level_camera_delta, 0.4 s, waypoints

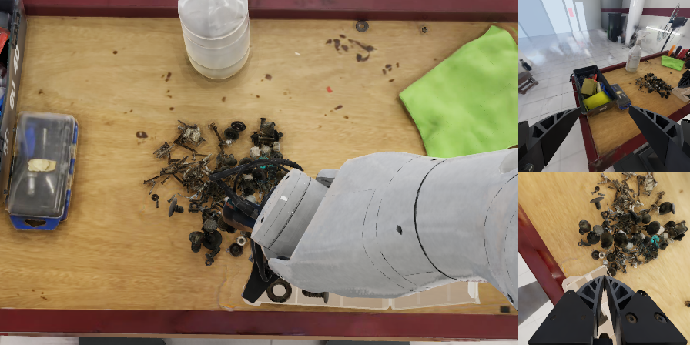R 19 864 133, -15 98 9, 52 0 85, 2. L -436 685 104, 32 59 75, 91 2 -41, 90. Camera 918, 0 96 26, 100 0 0

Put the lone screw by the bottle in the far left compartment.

R499521495500500500498
